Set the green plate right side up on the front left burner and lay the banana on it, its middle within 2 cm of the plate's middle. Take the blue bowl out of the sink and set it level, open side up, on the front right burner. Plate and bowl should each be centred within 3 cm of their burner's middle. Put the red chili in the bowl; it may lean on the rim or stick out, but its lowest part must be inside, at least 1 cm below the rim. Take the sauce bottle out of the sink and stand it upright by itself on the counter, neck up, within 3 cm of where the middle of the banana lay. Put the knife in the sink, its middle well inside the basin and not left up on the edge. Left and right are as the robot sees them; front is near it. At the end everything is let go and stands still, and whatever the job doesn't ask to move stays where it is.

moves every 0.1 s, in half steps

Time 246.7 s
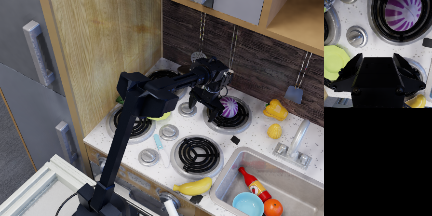C550 R527703420486599506421485560053

R515498474495512494470
R537492450493522489470
R539492446491520489483
R546490443493522487500
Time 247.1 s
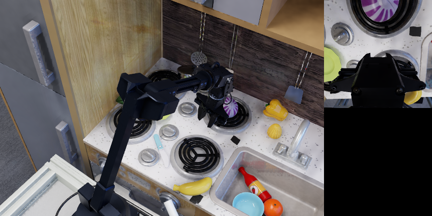C550 R530704412490599500429492570024

R544494437491524487500
R537496446493520489500
R539496446493520489500
R542500437491524489500
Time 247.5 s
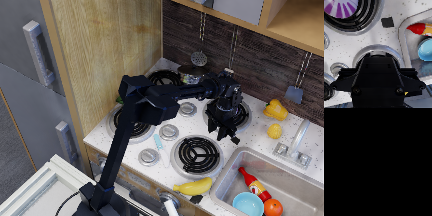C550 R535704403494600495438501579024

R539500444493522489500
R537508444491520491500
R536518440489522491500
R534520442489522493500
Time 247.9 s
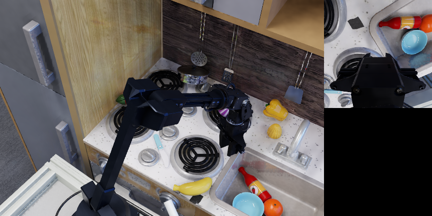C550 R542706391500599487454511588024

R534522438489522493500
R538526436487524491500
R531524445489520493500
R529530449491520493500
